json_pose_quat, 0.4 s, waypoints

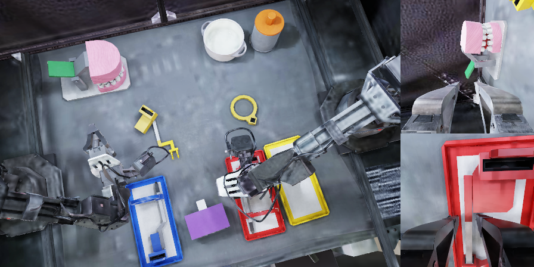R -115 -100 20, 2 5 -100, -4 -100 -6, 21. L 90 225 142, 98 8 -18, -18 2 -98, 21. Camera -159 20 887, 24 -5 -97, -23 -97 -1
{"right": {"position": [-0.115, -0.100, 0.020], "rotation": [0.028, -0.999, 0.022, -0.010], "gripper": 0.021}, "left": {"position": [0.090, 0.225, 0.142], "rotation": [0.479, -0.556, 0.530, -0.425], "gripper": 0.021}}

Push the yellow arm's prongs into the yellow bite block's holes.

{"right": {"position": [-0.106, -0.096, 0.068], "rotation": [0.033, -0.999, 0.037, 0.006], "gripper": 0.022}, "left": {"position": [0.083, 0.220, 0.133], "rotation": [0.385, -0.742, 0.425, -0.348]}}
